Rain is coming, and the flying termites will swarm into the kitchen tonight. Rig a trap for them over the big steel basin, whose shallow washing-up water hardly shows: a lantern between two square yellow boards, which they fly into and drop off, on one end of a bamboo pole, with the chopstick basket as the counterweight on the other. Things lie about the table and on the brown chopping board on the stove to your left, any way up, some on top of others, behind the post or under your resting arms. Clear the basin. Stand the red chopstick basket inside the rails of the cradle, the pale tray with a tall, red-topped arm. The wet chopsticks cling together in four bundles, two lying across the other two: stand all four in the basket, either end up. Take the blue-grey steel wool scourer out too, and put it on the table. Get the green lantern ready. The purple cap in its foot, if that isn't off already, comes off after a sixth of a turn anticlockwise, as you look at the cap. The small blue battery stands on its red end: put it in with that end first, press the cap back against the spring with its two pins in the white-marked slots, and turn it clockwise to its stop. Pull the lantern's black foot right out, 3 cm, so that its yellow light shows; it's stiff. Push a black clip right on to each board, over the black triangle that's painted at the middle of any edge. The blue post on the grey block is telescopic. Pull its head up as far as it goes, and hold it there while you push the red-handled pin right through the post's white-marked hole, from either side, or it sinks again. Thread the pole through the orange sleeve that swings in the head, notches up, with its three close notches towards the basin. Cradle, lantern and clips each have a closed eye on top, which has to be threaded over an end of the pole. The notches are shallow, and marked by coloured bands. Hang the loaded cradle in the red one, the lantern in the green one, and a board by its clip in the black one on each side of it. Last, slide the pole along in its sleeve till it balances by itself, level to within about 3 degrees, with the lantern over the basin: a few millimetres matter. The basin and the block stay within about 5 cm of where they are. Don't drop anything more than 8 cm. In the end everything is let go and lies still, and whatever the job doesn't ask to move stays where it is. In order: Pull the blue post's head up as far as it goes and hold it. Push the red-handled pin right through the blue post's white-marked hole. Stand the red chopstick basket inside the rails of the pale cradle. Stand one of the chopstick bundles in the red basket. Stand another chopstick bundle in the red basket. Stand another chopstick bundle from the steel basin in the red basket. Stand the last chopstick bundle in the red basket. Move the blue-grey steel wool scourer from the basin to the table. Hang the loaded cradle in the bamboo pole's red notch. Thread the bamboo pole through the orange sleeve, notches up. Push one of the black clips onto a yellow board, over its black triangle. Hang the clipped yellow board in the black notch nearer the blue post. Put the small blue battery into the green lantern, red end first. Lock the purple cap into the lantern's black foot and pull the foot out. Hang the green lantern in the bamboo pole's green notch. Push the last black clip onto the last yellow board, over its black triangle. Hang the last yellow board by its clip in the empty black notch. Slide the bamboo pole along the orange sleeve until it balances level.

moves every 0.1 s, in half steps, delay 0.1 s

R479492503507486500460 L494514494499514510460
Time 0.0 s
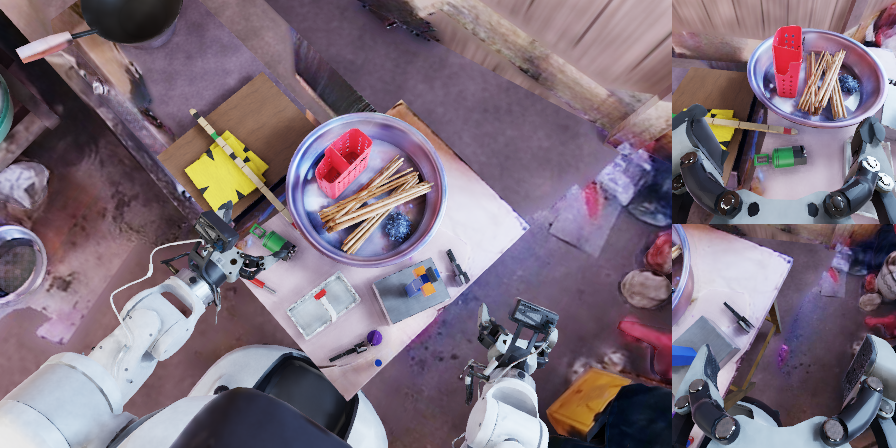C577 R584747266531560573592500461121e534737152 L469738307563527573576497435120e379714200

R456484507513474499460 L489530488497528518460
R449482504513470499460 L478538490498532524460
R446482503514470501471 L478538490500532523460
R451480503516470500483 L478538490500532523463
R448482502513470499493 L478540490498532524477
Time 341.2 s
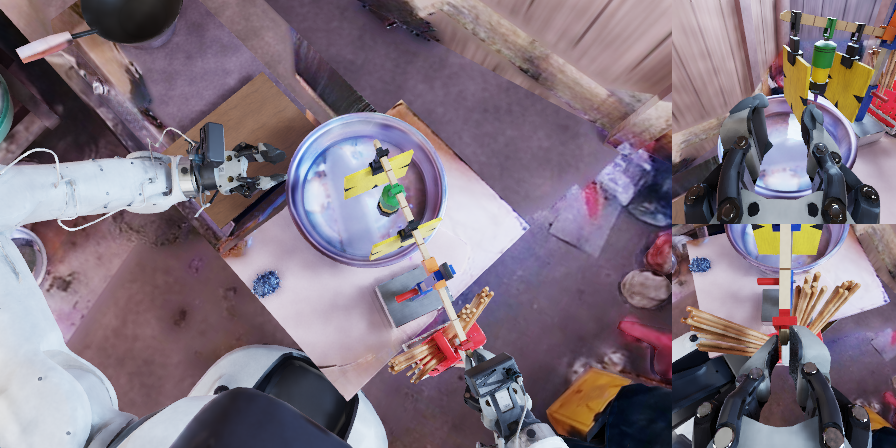C577 R556725248467558575591500541009e582664127 L480724330599491510510500400029e384664294

hold
hold
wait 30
R499498498
R501494497
R501492495
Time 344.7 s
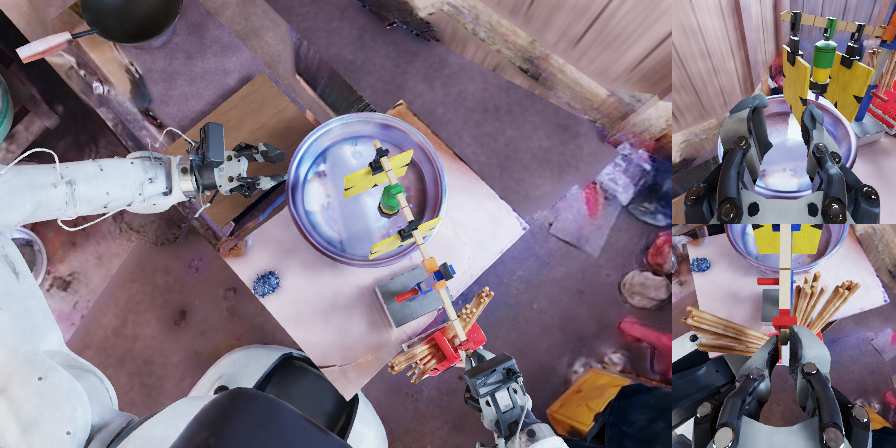C577 R556725248467558575591500541009e581663126 L480724330599491510510500400029e384664294

R501490495
R501490495
R501488495
R501488495
R501488495
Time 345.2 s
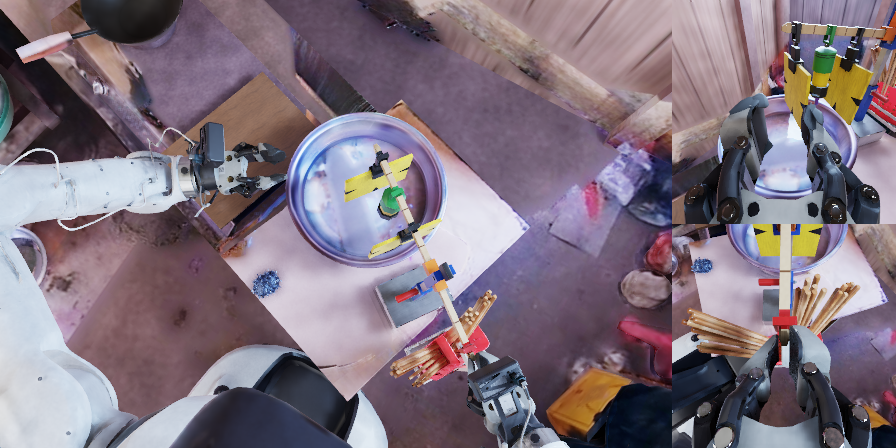C577 R556723247467558575591500541009e580662125 L480724330599491510510500400029e384664294

R501488495
R501488495
R502490496
R502492496
R501492497
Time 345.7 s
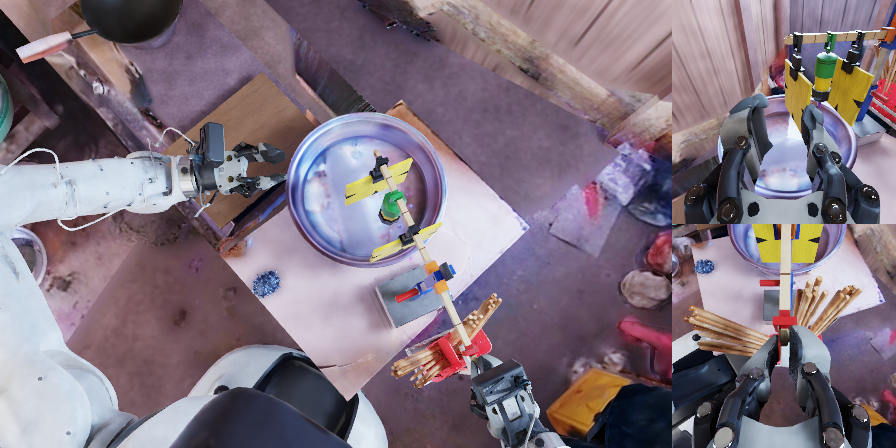C577 R557720246466558575591500541009e579661124 L480724330599491510510500400029e384664294

R501494497
R501496497
hold
hold
hold
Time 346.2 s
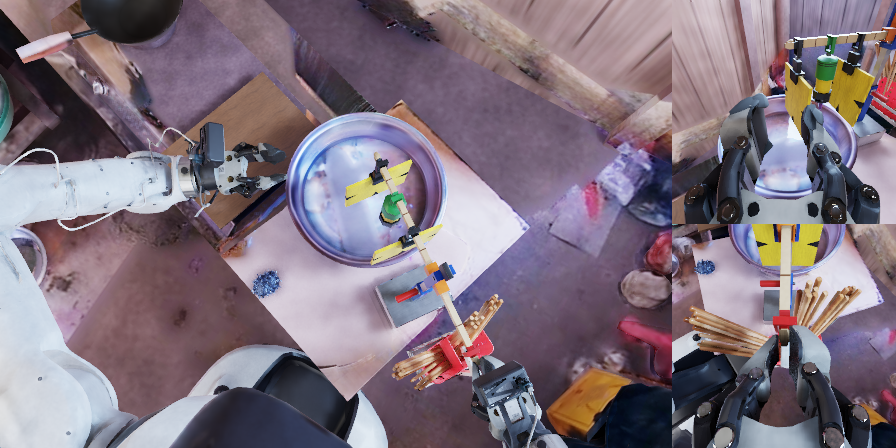C577 R557719246467558575591500541009e579660123 L480724330599491510510500400029e384664294

hold
hold
hold
hold
hold
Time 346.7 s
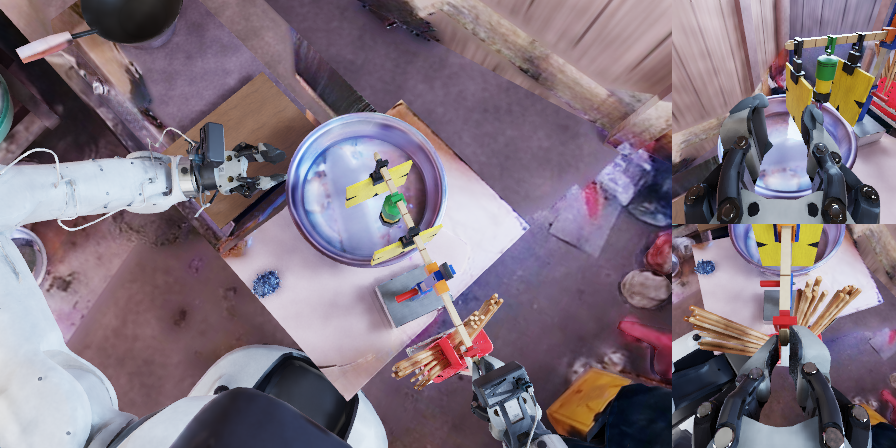C577 R557719246467557575591500541009e578660123 L480724330599491510510500400029e384664294

hold
hold
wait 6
R500500500500500500536
R500500500500500500536
R500500500500502500528
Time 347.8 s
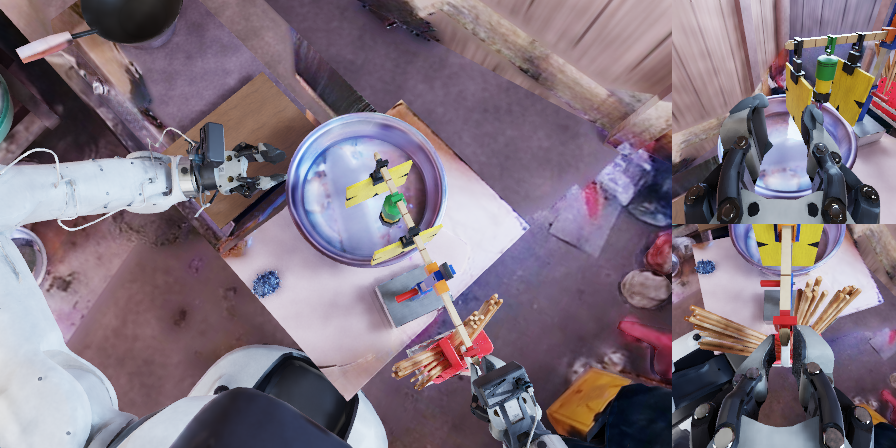C577 R557719246466558575591500541035e578660123 L480724330599491510510500400029e384664294

R500500500500502500509
hold
hold
hold
hold
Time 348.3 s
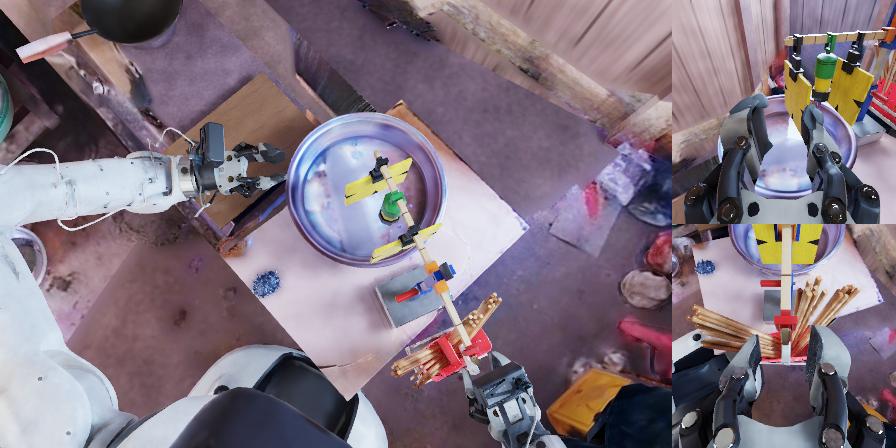C577 R557719246467558575591500541043e578659122 L480724330599491510510500400029e384664294

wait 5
R509484479
R518468460
R527462450
R527460450
R518476471
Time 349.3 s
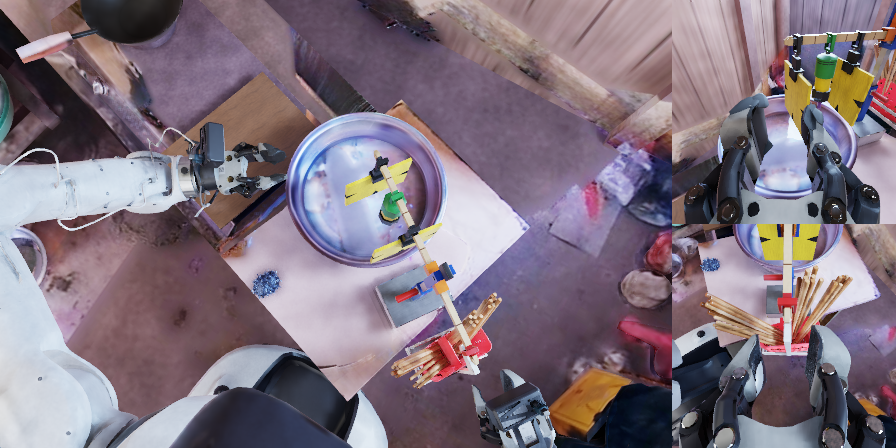C577 R560714238466557575591501541043e571654117 L480724330599491510510500400029e384664294

R509490492
hold
hold
hold
hold
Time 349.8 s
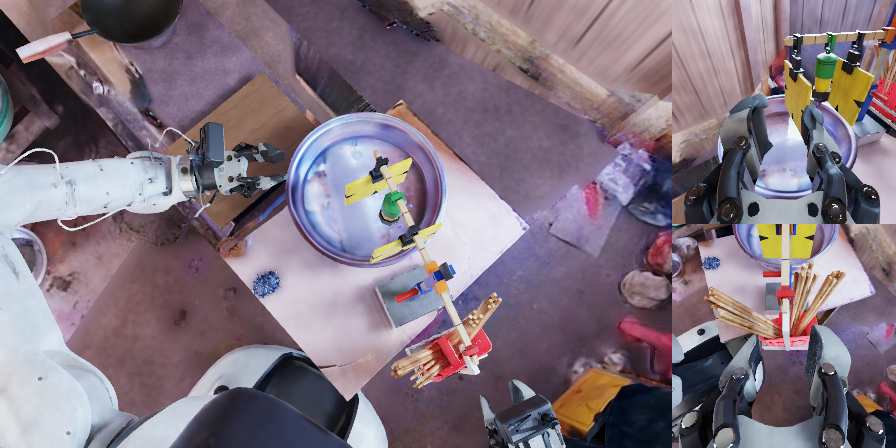C577 R561712235467558575592500540043e568651114 L480724330599491510510500400029e384664294

hold
hold
hold
hold
hold
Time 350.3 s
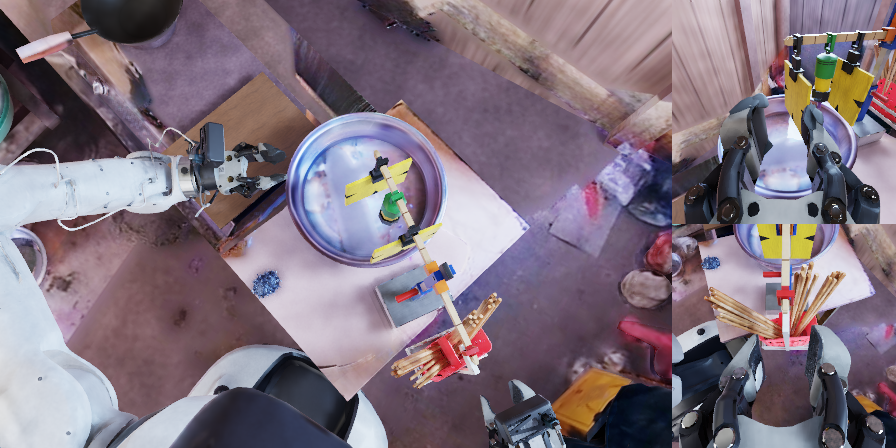C577 R561711235467558575592500540043e568651114 L480724330599491510510500400029e384664294

hold
hold
hold
hold
hold
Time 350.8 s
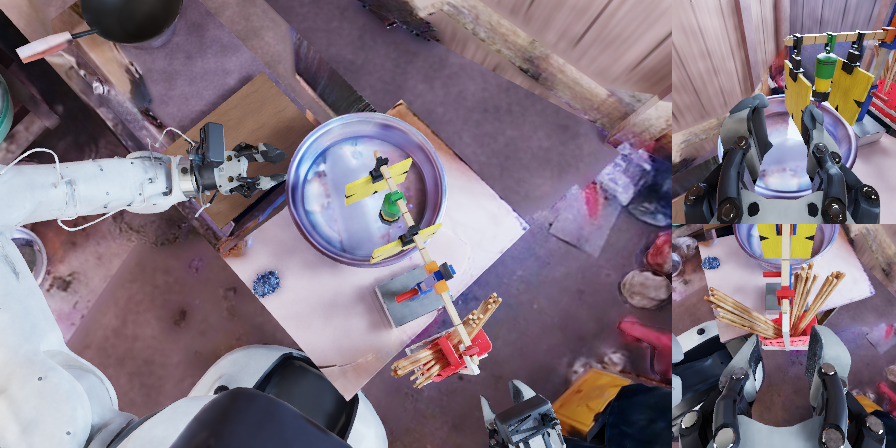C577 R561711235467558575592500540043e568651114 L480724330599491510510500400029e384664294

hold
hold
hold
hold
hold
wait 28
done
